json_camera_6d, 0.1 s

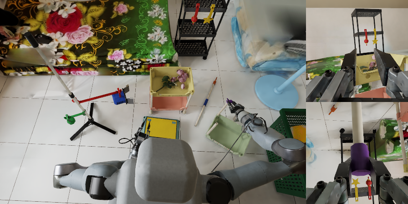R 543 -4 1352, -18 -54 82, -98 16 -11, 24. L -32 112 1154, 33 -94 12, 95 32 -5, 25. Camera 1535, 2 -45 -89
{"right": {"position": [0.543, -0.004, 1.352], "rotation": [0.075, 0.826, 0.558, -0.981, 0.162, -0.107], "gripper": 0.024}, "left": {"position": [-0.032, 0.112, 1.154], "rotation": [-0.006, -0.128, -0.992, 0.945, 0.323, -0.048], "gripper": 0.025}}

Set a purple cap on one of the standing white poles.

{"right": {"position": [0.542, -0.007, 1.353], "rotation": [0.093, 0.863, 0.497, -0.981, 0.165, -0.104], "gripper": 0.000}, "left": {"position": [-0.032, 0.112, 1.154], "rotation": [-0.007, -0.128, -0.992, 0.945, 0.323, -0.048], "gripper": 0.026}}
